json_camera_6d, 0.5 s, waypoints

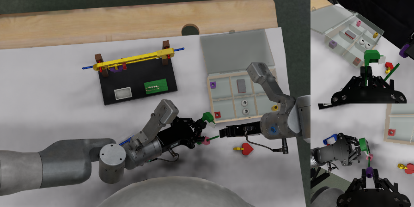R 170 69 1038, -51 16 85, 86 -1 52, 14. L 114 52 1108, 83 -34 44, 54 67 -51, 5. Camera 1190, 0 -19 -98
{"right": {"position": [0.170, 0.069, 1.038], "rotation": [-0.096, -0.987, 0.132, 0.855, -0.014, 0.518], "gripper": 0.014}, "left": {"position": [0.114, 0.052, 1.108], "rotation": [0.124, -0.664, -0.738, 0.541, 0.668, -0.510], "gripper": 0.005}}

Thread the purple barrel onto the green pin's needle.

{"right": {"position": [0.166, 0.073, 1.042], "rotation": [-0.098, -0.986, 0.132, 0.854, -0.015, 0.521], "gripper": 0.000}, "left": {"position": [0.115, 0.052, 1.108], "rotation": [0.130, -0.663, -0.737, 0.546, 0.668, -0.505], "gripper": 0.000}}
